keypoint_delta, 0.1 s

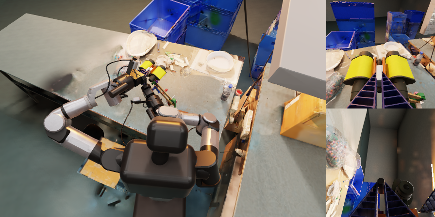R -127 864 687, -52 1 85, -11 -99 -6, 13. L -80 779 687, 60 25 76, 79 -6 -60, 10. Camera 1221, 1 87 49, 100 -1 0

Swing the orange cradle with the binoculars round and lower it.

R500500500498487499501513501 L504499505491501506507500494
